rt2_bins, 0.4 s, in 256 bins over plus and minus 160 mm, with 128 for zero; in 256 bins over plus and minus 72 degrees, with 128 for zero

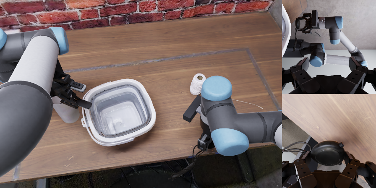R 311 -181 78, -11 -15 -98, 69 -72 3, 69. L 413 207 289, -50 -87 0, 0 0 100, 85. Camera 22 110 875, 54 -9 -84, -16 -99 0

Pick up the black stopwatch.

0 144 201 174 157 94 120 78 127 127 128 128 128 128 1
